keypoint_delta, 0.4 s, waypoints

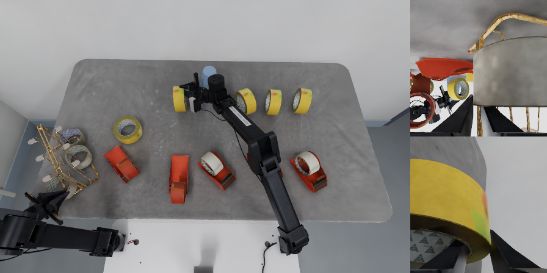R -87 797 593, -86 27 43, -8 -91 41, 19. L -482 824 162, 48 49 73, -83 -1 56, 6. Camera 907, 1 91 42, 100 -1 0

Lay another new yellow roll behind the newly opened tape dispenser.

R499477497501493505501527487 L497515503495499506520499486
